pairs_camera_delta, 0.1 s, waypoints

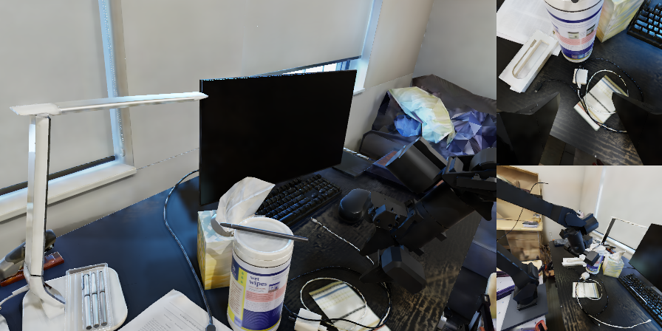R 203 169 607, -56 66 49, 27 -41 87, 65. Camera 591, 8 -89 -45

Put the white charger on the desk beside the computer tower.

position x=+10 y=+15 z=+4 rotation rx=+0.4 ry=-0.3 rz=+2.2 grip=+1
